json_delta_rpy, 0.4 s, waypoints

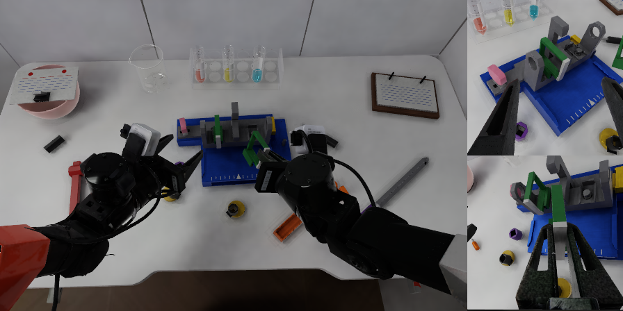R 342 -45 166, 81 38 -45, 20 -89 -40, 9. L 361 106 160, 78 -58 -24, -56 -82 15, 67. Camera 68 17 696, 46 -1 -89, -1 -100 0

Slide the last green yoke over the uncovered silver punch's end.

{"right": {"position": {"x": 6.2, "y": 3.6, "z": -27.3}, "rotation": {"roll": -9.0, "pitch": -10.9, "yaw": -5.4}, "grip": 0.00}, "left": {"position": {"x": 36.1, "y": 4.9, "z": -53.2}, "rotation": {"roll": 10.3, "pitch": 0.7, "yaw": 4.6}}}
